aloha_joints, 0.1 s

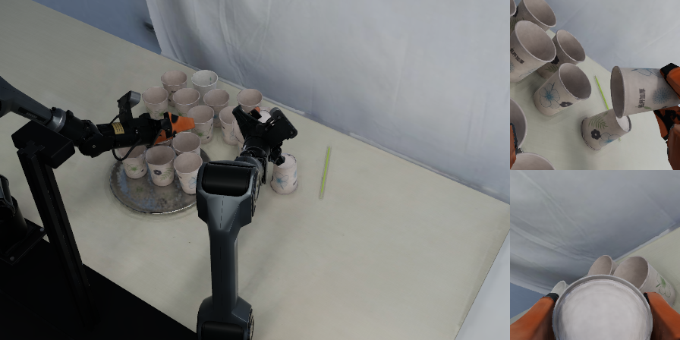R joints 15 104 -54 -3 -32 52, 471 -87 193, 88 40 -26, 9 -67 -74, 55. L joints -36 92 -34 -11 -35 -41, 355 71 185, 84 -46 -29, -12 -68 72, 96. Camera -496 -666 1215, 59 36 -72, 53 -85 0
[-0.637, 1.598, -0.600, -0.184, -0.605, -0.714, 0.96, 0.270, 1.818, -0.938, -0.052, -0.562, 0.906, 0.55]

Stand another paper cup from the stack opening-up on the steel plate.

[-0.672, 1.675, -0.655, -0.202, -0.715, -0.924, 0.96, 0.308, 1.851, -0.900, -0.024, -0.696, 1.090, 0.49]
